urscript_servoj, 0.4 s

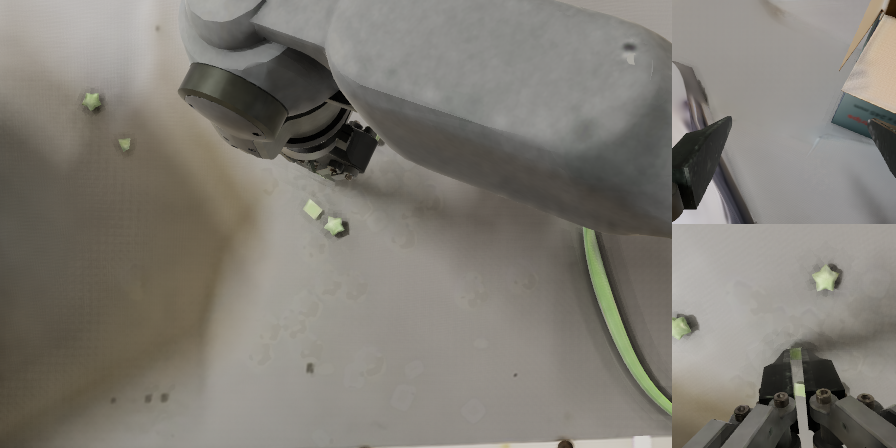R joints -8 53 -60 93 146 -3 69, 376 -116 13, 0 0 -100, -40 -92 0, 9. L joints 103 -46 -87 -86 -25 11 74, 289 580 254, 71 -39 -59, -47 -88 1, 88. Camera 146 -197 857, 21 8 -97, 3 -100 -8
servoj([-0.1323, 0.9205, -1.0528, 1.6169, 2.5514, -0.0524, 1.2113]) # right
rq_move(229) # right
servoj([1.7998, -0.7979, -1.5261, -1.4954, -0.4390, 0.1895, 1.2991]) # left
rq_move(0) # left

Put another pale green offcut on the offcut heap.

servoj([-0.1093, 0.8985, -1.0370, 1.6625, 2.5702, -0.0402, 1.2464]) # right
rq_move(235) # right
